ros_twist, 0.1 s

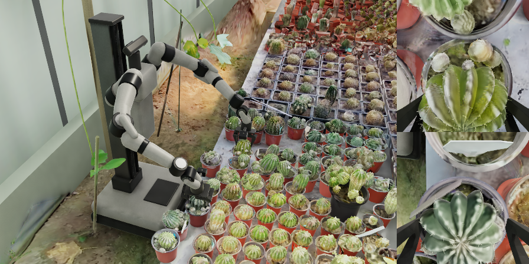R 438 -338 127, -3 26 -96, 99 11 0, 88. L 524 136 120, 2 -24 -97, -100 -7 0, 75. Camera 846 -1447 1299, -29 77 -56, 94 35 0

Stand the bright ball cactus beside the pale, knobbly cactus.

right_twist: {linear: {x: -0.033, y: -0.021, z: 0.194}, angular: {x: 0.01, y: 0.02, z: 0.02}}
right_gripper: {position: 0.089}
left_twist: {linear: {x: 0.006, y: 0.022, z: 0.048}, angular: {x: 0.00, y: 0.00, z: 0.00}}
left_gripper: {position: 0.053}
